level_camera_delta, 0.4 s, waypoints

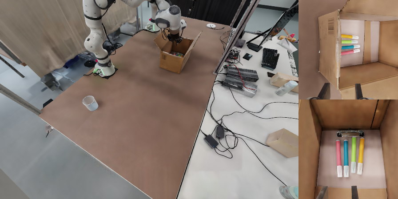R 232 594 1053, 22 88 43, 89 1 -46, 33. L 390 464 1357, -25 85 -47, -40 -53 -75, 34. Camera 849, -1 82 58, 100 1 0

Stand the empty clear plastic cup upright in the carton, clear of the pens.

R402488352497510506499 L500500500500500500501
